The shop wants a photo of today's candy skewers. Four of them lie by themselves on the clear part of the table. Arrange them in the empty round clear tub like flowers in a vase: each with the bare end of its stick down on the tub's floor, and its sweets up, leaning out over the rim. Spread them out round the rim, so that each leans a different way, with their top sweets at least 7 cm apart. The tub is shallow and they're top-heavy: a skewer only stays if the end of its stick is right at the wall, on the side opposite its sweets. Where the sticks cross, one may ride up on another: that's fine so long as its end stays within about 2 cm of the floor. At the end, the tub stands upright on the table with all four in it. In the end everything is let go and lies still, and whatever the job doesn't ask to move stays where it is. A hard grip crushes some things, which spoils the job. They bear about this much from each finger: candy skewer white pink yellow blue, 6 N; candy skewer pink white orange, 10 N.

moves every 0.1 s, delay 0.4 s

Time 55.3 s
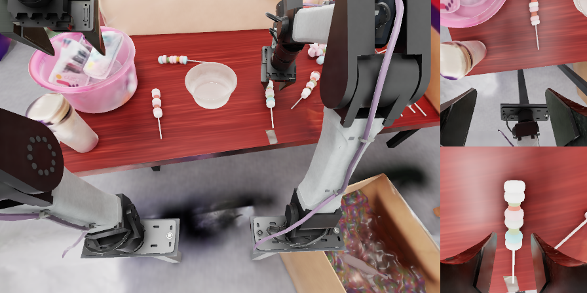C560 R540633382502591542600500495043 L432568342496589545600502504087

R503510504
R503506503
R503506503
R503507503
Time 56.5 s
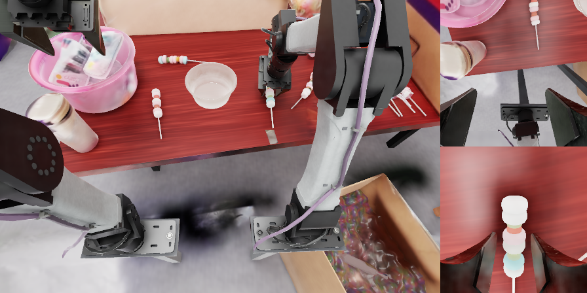C560 R540641385502590543600500495043 L432568342496589545600502504087

R501501499500500500476
R501501499500500500476
R501500499500500500486
hold
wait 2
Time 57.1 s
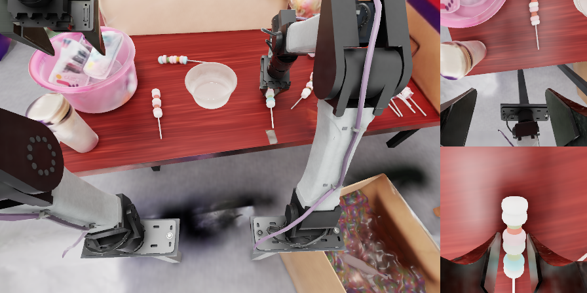C560 R540641385502590543600500495027 L432568342496589545600502504087

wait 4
R497490501501500499500
R493482502502501499500
R483469507507502499500
R475455512512503498500
R462441519517503497500
R456431525521504497500
R457426529523506498500
R460424530524508498500
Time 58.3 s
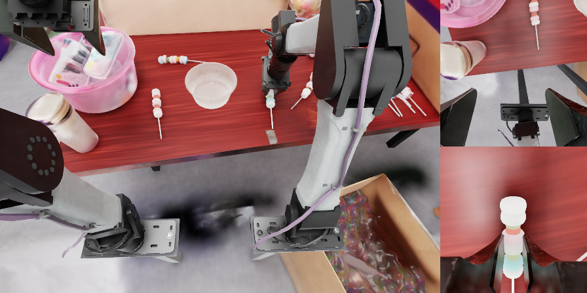C560 R538640385504590544600499493021 L432568342496589545600502504087

R463423528524508499500
R463422527524508499500
R461426527525508499500
R458429527527508499500
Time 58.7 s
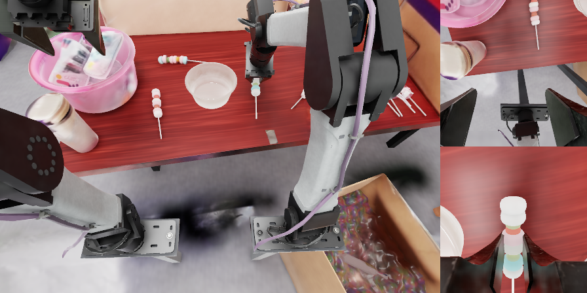C560 R524627391507582557600496493021 L432568342496589545600502504087

R466445522523508499500
R476459519520507500500
R487470518516507501500
R490476516514506501500
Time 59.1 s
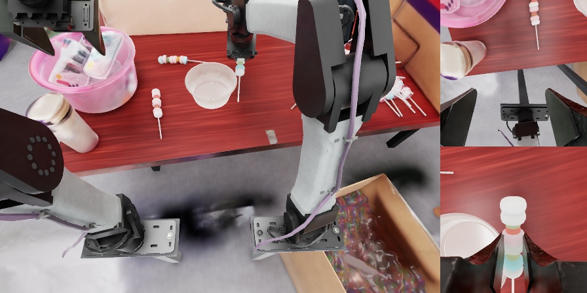C560 R513614398511571569599495489021 L432568342496589545600502504087

R488480515512505501500
R486483512510504501500
R486487512509503501500
R486488512510503501500
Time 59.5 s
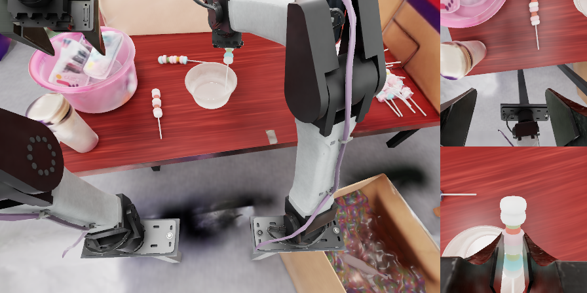C560 R506606401516560579599494484021 L432568342496589545600502504087

R486486512510503502500
R488486511509502502500
R490488509507502502500
R492488508506502502500
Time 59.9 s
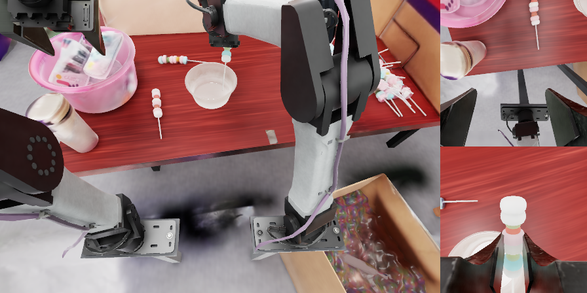C560 R505606402519557580598494482021 L432568342496589545600502504087

R492489507506501502500
R492489506506501502500
R492489506506501502500
R493491505504501502500
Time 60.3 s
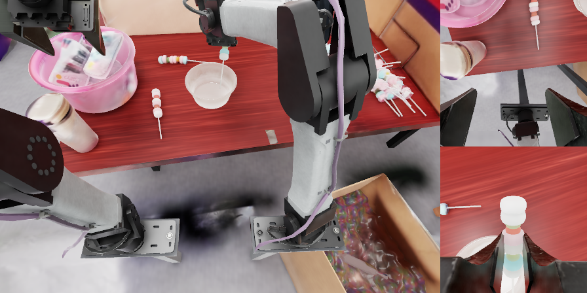C560 R503605404519554582598494481021 L432568342496589545600502504087

R495493504503501501500
R497494503
R499495502
R499497501
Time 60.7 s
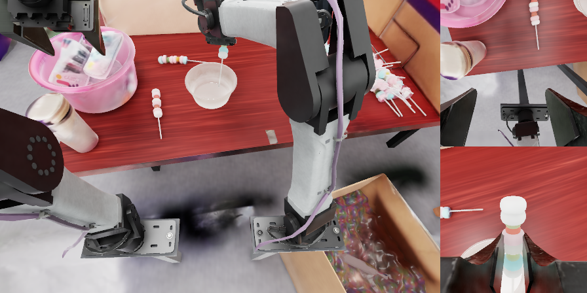C560 R502604405519551584598496480021 L432568342496589545600502504087

R499498501
hold
hold
hold
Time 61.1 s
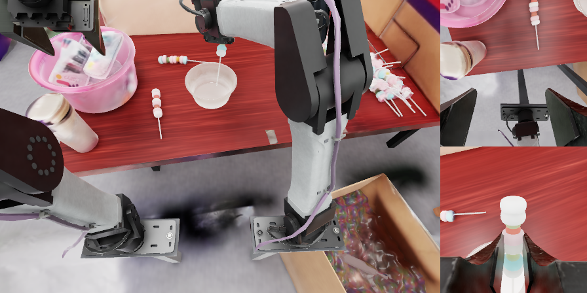C560 R502603405520550584598496479021 L432568342496589545600502504087

hold
hold
hold
hold
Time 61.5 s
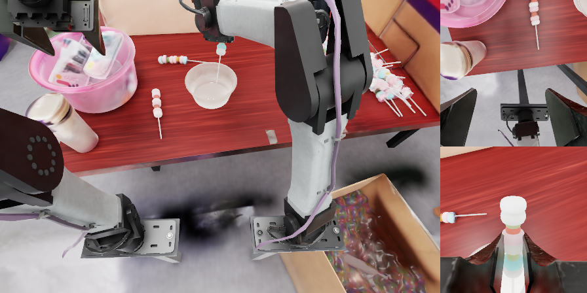C560 R501602406520550585598497479021 L432568342496589545600502504087

hold
R500510498
R500519498
R499531496
R500541493497500499500
R501537493497500499500
R501530494
R501523494
R501521494
R501518495
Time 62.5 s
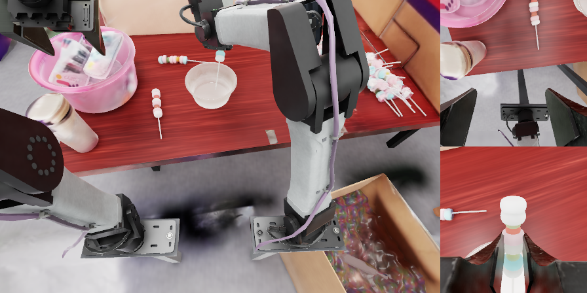C560 R501611405520551584598496480021 L432568342496589545600502504087

R502517495
R502516494
R503518492
R503518492
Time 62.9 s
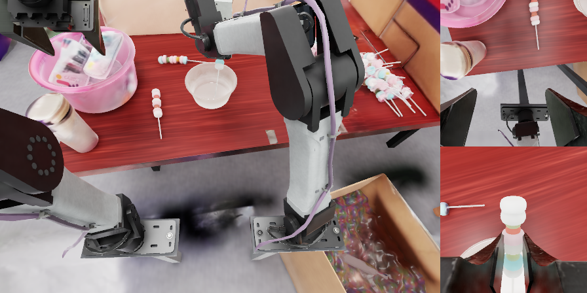C560 R500615404519550584598497480021 L432568342496589545600502504087

R503518492
R503518491
R503516492
R503514493
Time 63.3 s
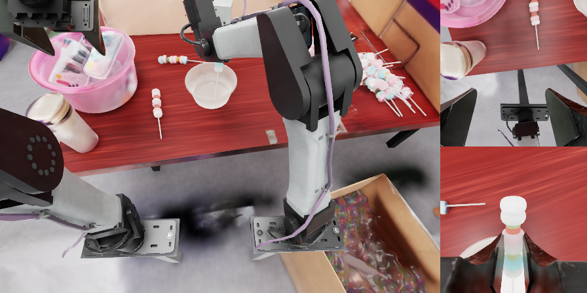C560 R500617404519550585598497480021 L432568342496589545600502504087

R504511495
R505510494
R505511494
R504509495
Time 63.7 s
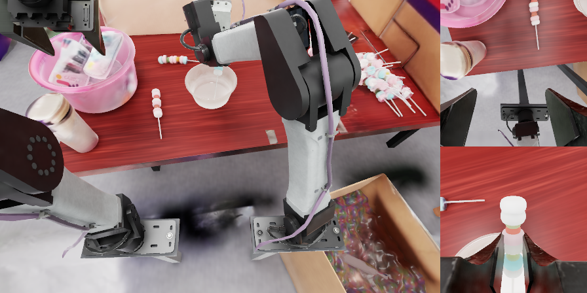C560 R499619403519550585598497480021 L432568342496589545600502504087

R503504498
R502501499
hold
hold
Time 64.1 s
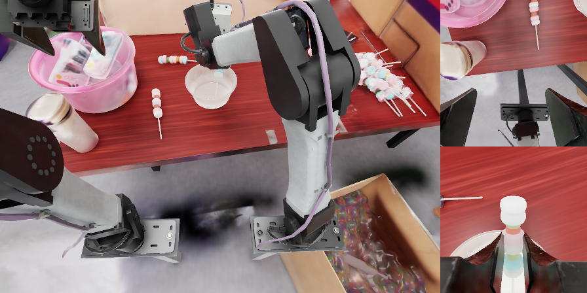C560 R500621402519551584598496480021 L432568342496589545600502504087

hold
hold
hold
R500499501500500500512
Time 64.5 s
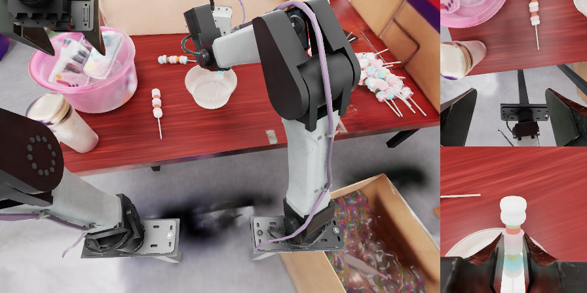C560 R500622401520551584598496479021 L432568342496589545600502504087

R500499501500500500512
R500499500500500500508
hold
hold
hold
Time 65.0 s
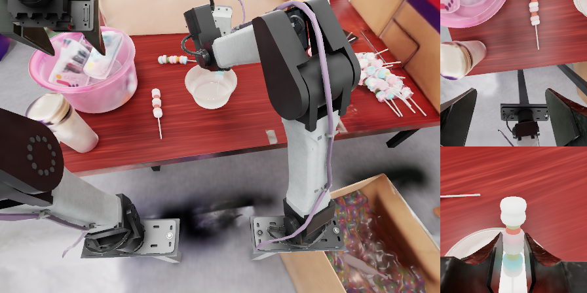C560 R500622401520551584598496479032 L432568342496589545600502504087

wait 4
R499491498500500500510 L502509503500499500460
R499484496500500500510 L505517506501499500460
R504473492499500502506 L509529510502497500472
R508462490499500504500 L511531513505497501495
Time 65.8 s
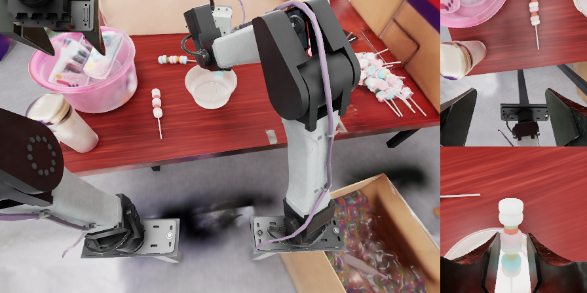C560 R500622401520551584598496479032 L432568342496589545600502504087

R509456491500500505500 L509521513508496502500
R518458493500500508500 L507520517509495502500
R529467496497501511500 L507522520510494502500
R536477496495501512500 L508526519509494502500
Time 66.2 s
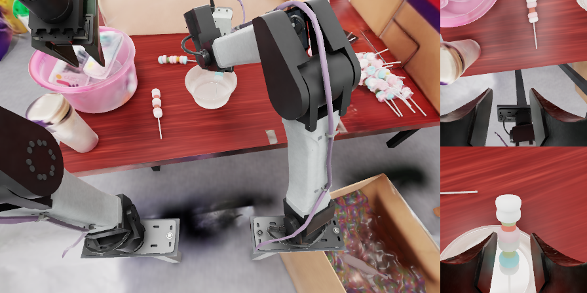C560 R501621399521553582598494479042 L436579343499591540600500504044

R538486496494500512500 L508528520509494502500
R534491496494499511500 L508527522510494502500
R530495495494497511500 L508526522510494502500
R530499495493497511500 L508526522510494502500
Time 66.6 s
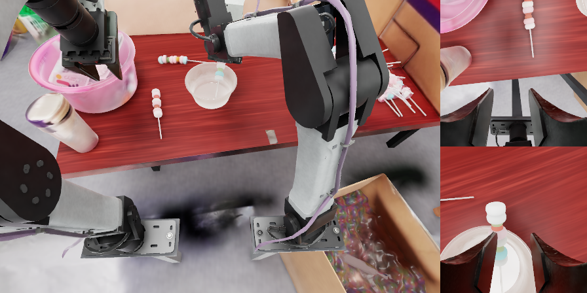C560 R508613399521554582597500475042 L439588346497591542600500506044

R531499495494497511500 L508527523510494502500
R530497495495497511500 L507528522510494502500
R530496495495497511500 L508530523509494502500
R528495495496496511500 L508531524508493502500
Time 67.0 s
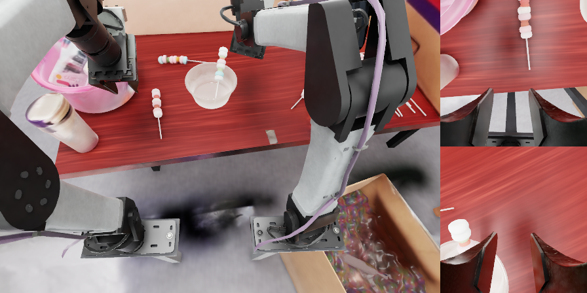C560 R522612401520559578595508470042 L442601349496590544600500509044

R524493496497495511500 L507531524507494502500
R515491497498495509500 L504523520506494501500
R509490498499494507500 L502518517506495501500
R506489500499494506500 L502515515506495501500
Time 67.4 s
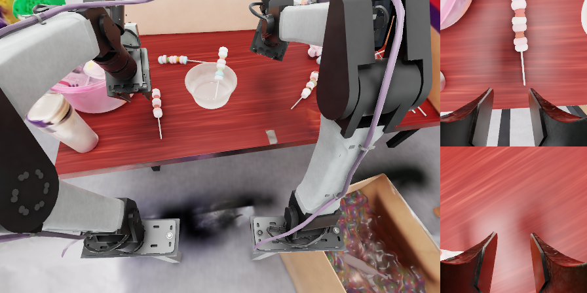C560 R538615401517566573592515465042 L447613354493587549599500513044

R506488502500494506500 L503516512505496502500
R506489503500494505500 L503516510503497502500
R506492502499495504500 L502513509503497502500
R502494501499495504500 L501510508503497502500
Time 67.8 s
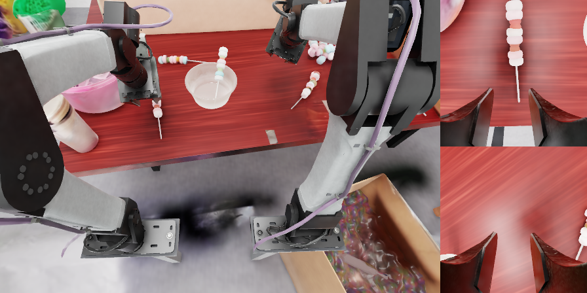C560 R545616400514569571591520463042 L448620358491585552599500517044

R501496501499495504500 L500509506502497501500
R502499500498495504500 L500510505502498501500
R503499501498495504500 L500511505
R502499501498495503500 L500511504
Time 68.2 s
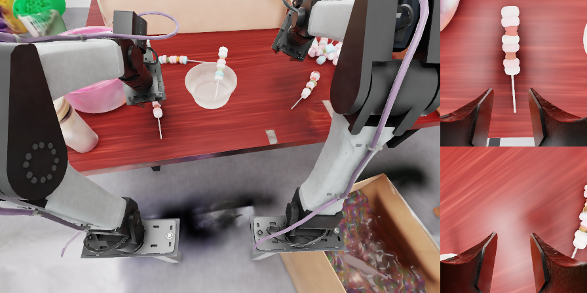C560 R548614401512569571590523462042 L450624359491584553598500518044

R499500501498495503500 L500509503
R496501500498495502500 L499506502
R495501501498495502500 L499504501
R496500501499495502500 L499504501
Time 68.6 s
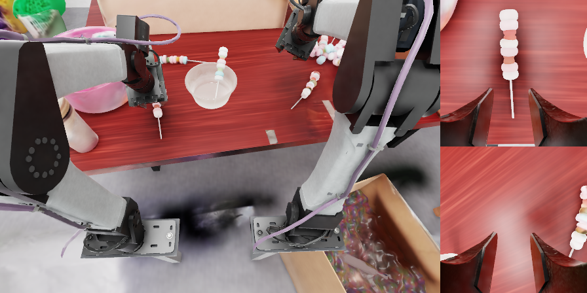C560 R551613401511569571589525462042 L450626361490584554598499519044

R496500501499495502500 L499504501
R497500500499496502500 L499504501
R498500500 L499504500
L499503499
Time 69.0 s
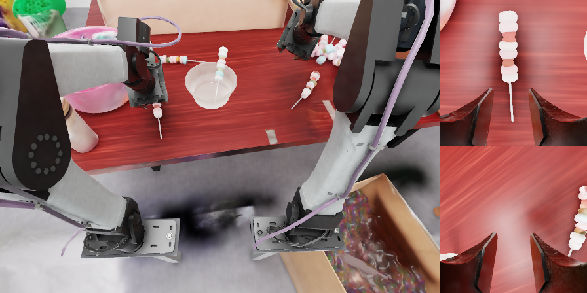C560 R551613401510570571589525463042 L450627361490583555598499519044

hold
hold
hold
hold
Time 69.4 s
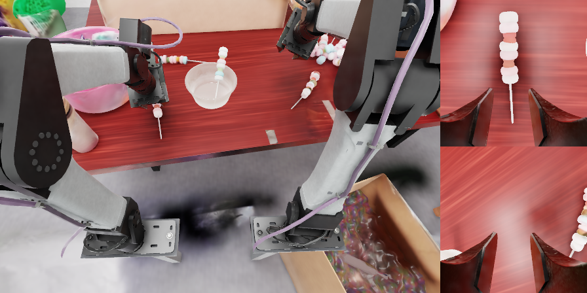C560 R550613401506571571590526466042 L450628361489583555598500520044

L499509504500499500500
L497517506
L497518506
L496516507
L496510509
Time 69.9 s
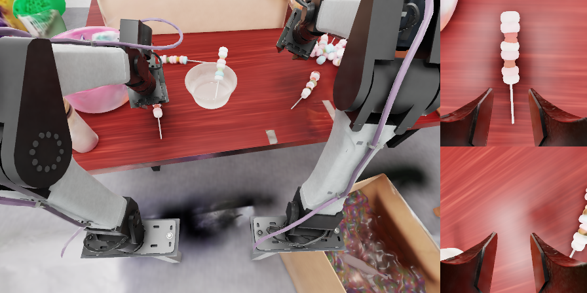C560 R550613401506571570590526466042 L450628362488583555598500520044

L496509510
L496509507
L496508506
L496505505500500500500
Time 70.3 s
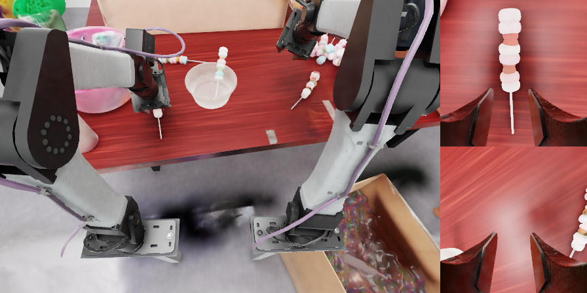C560 R550613401506571570590526466042 L450635363488584554598501520044

L495505505
L495505505
L495504506
L495501506
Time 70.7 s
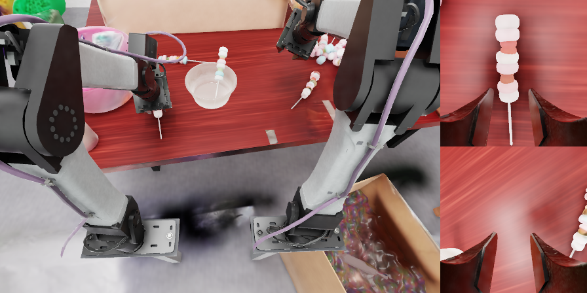C560 R550613401506571570590526466042 L450637364488583554598501520044

L495499505
L495498504
L495498503
L495498503
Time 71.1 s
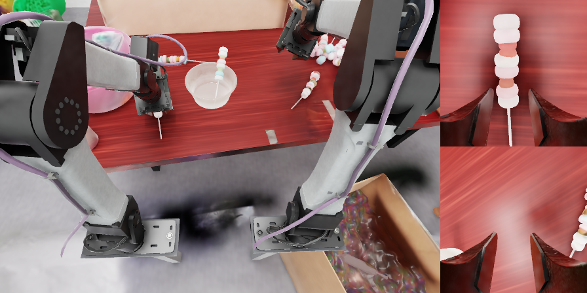C560 R550613401506571570590526466042 L450640365488584553598501520044

L496499503
L498498503
L500498503
L501498503
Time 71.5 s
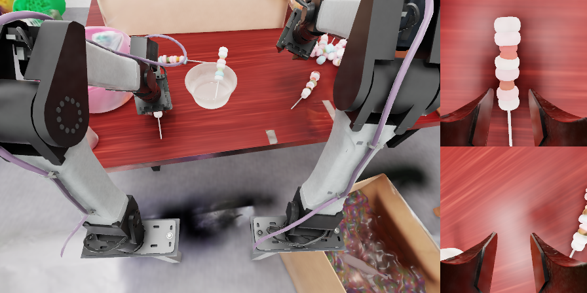C560 R550613401506571570590526466042 L449640365488584553598501521044

L501498503
L501498502
L501498502
L501498502
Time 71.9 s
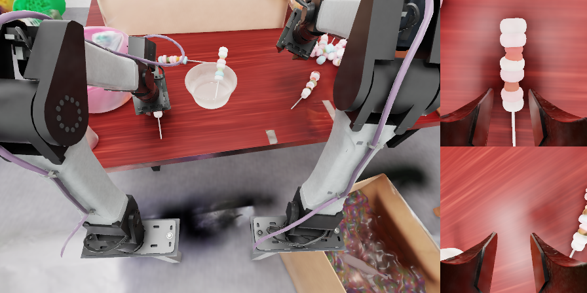C560 R550613401506571570590526466042 L448640365487584553598501521044

L501498502
L501499501
hold
hold
hold
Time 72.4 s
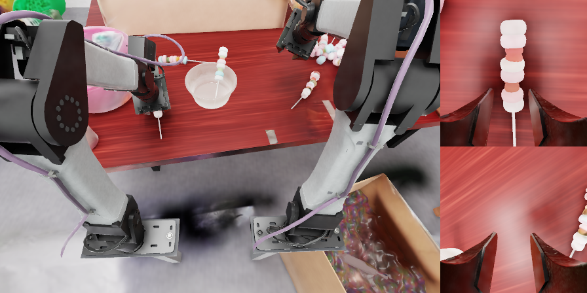C560 R550613401506571570590526466042 L448640365487583554598502521044

L500500500500499500474
L500500500500499500474
L500500500500499500484
hold
hold
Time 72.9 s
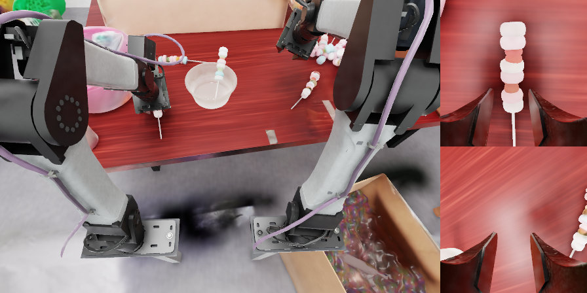C560 R550613401506571570590526466042 L448640366487583554598501521034

hold
hold
hold
hold
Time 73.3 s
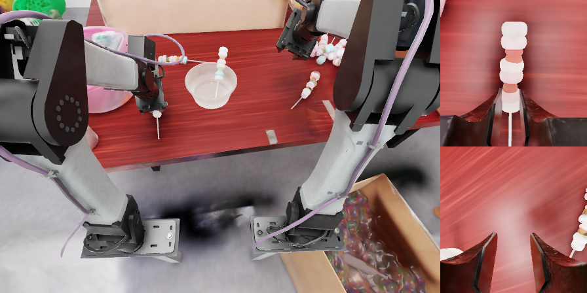C560 R550613401506571570590526466042 L448640366487583554598501521020

hold
L503491501501503499500
L506483501502506499500
L510473503504512499500
L514465504505517498500
L518458505507522498500
L521456506508526498500
L523460503508528498500
L525464501507529499500
L526467500508529499500
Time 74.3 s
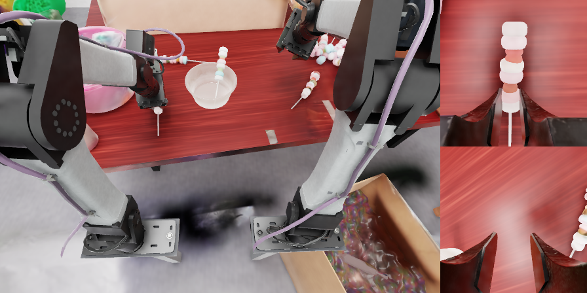C560 R550613401506571570590526466042 L451634368495582558599498511020

L527467501508530498500
L528467500509530498500
L529467501509530498500
L531468500510530497500
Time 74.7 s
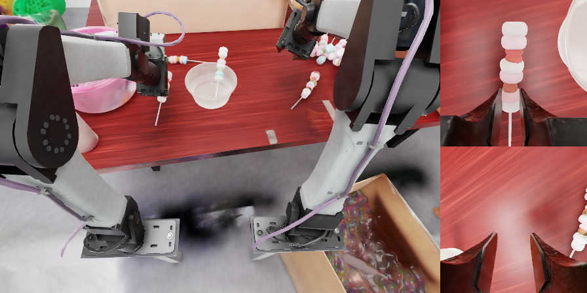C560 R550613401506571570590526466042 L456625371511578562599496487020

L532468499510530497500
L535470499510531497500
L537471498509531497500
L537474498509531496500
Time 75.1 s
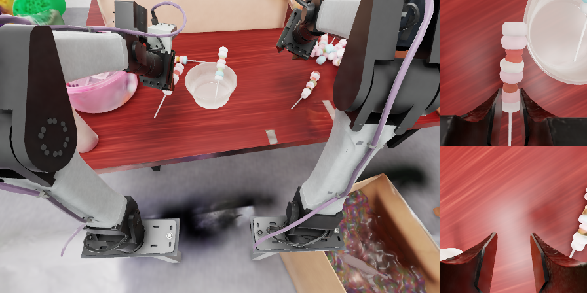C560 R550613401506571570590526466042 L463619373528573562593496463020

L537479497508531496500
L536486496506531496500
L537490495506531497500
L537491494506531496500
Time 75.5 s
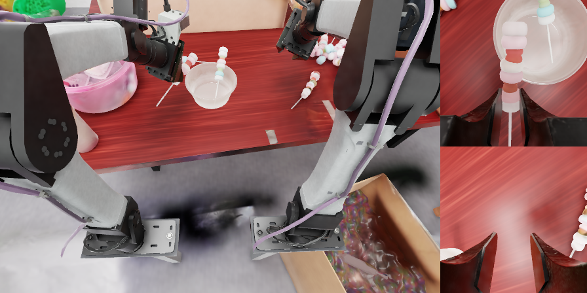C560 R550613401506571570590526466042 L470612376543567560582497443020

L537490493507531496500
L537491493508531495500
L537492492508530495500
L536495491508530494500
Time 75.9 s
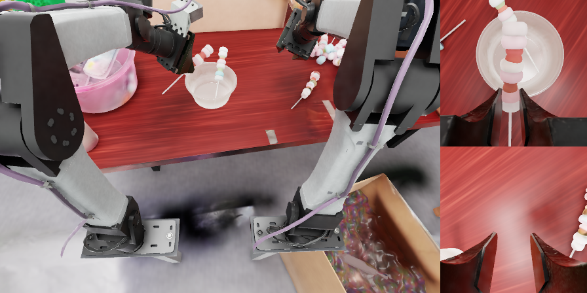C560 R550613401506571570590526466042 L480606378561561550563501422020

L536496491508530494500
L534498490508528493500
L531499488507526493500
L527500487506523493500
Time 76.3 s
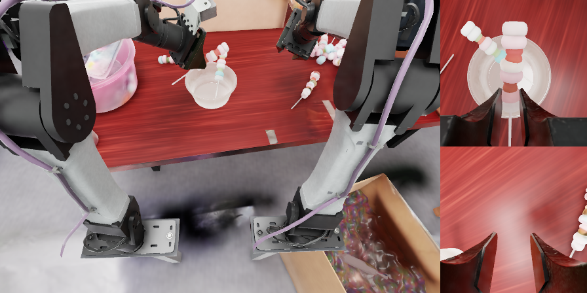C560 R550613401506571570590526466042 L488604380573556539544506410020

L523500488505519493500
L520500488504516494500
L518500488503514494500
L518500489502513494500
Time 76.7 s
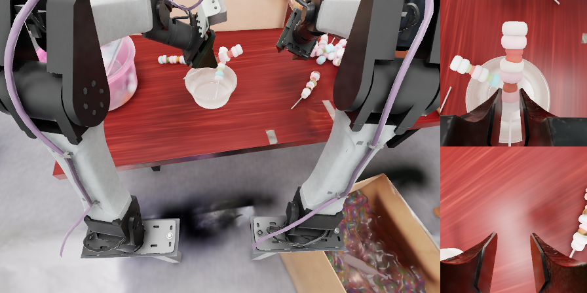C560 R550613401506571570590526466042 L497605381583550525521513403020

L517501489501512494500
L516503488501512495500
L513502488500510496500
L510500488499508496500
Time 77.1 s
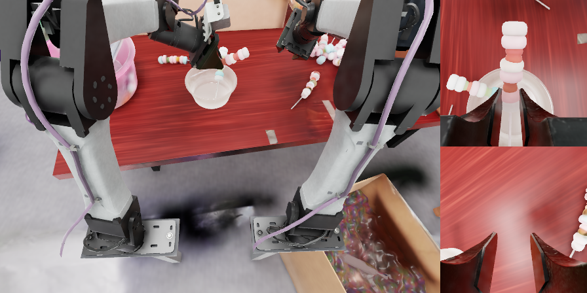C560 R550613401506571570590526466042 L501605381587547518511518402020

L508499488498506496500
L507498489498505496500
L507499489498505497500
L507499489498505497500
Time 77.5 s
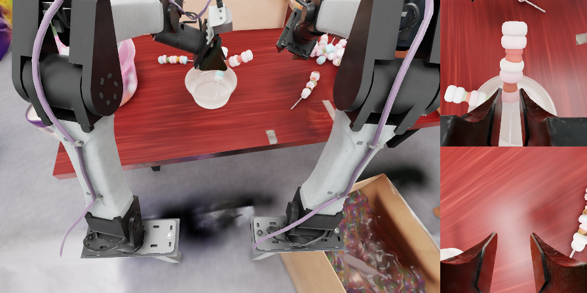C560 R550613401506571570590526466042 L503607381588545514506520402020

L506500490498504497500
L504500493498503498500
L502501495
L500502497
